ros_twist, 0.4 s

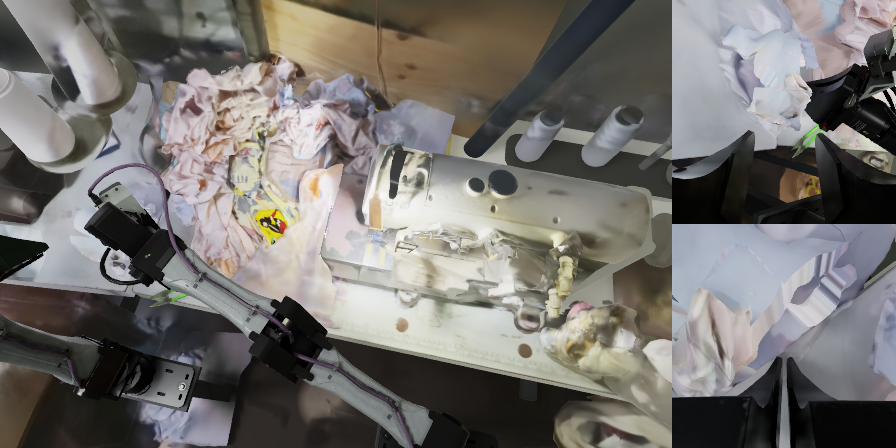R 250 350 22, 43 58 -69, 80 -60 -1, 4. L 162 487 130, 83 -35 -43, 12 -65 75, 50. Camera 7 -95 867, 39 9 -91, 21 -98 0

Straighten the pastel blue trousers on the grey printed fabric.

right_twist: {linear: {x: 0.000, y: -0.001, z: 0.001}, angular: {x: 0.01, y: 0.01, z: 0.00}}
right_gripper: {position: 0.003}
left_twist: {linear: {x: 0.000, y: 0.000, z: 0.000}, angular: {x: 0.00, y: 0.00, z: 0.00}}
left_gripper: {position: 0.051}
